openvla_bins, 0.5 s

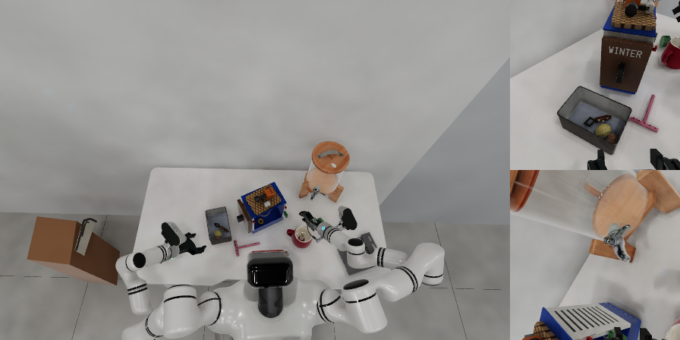R 205 197 1298, -38 -20 90, 46 81 37, 25. L -234 293 1258, 47 1 88, 68 64 -37, 62. Camera 1396, 0 -50 -87

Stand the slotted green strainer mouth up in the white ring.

149 131 135 94 123 191 103 128 128 128 128 128 128 255
